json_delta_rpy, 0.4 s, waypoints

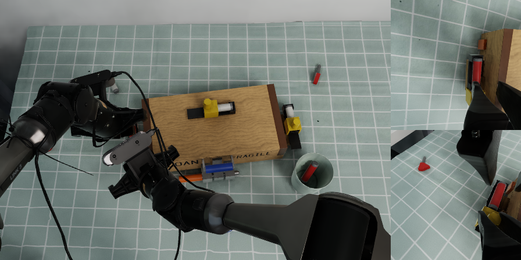R 264 150 73, 61 46 -65, 61 -80 0, 15. L 311 165 100, 19 -20 -96, 12 -97 22, 26. Camera 3 0 849, 38 3 -93, 0 -100 -3

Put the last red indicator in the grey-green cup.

{"right": {"position": {"x": -3.1, "y": -0.7, "z": 1.0}, "rotation": {"roll": 0.3, "pitch": 0.0, "yaw": -0.4}, "grip": 0.00}, "left": {"position": {"x": 5.2, "y": 0.5, "z": -4.0}, "rotation": {"roll": 0.5, "pitch": -0.2, "yaw": 0.0}, "grip": 0.27}}
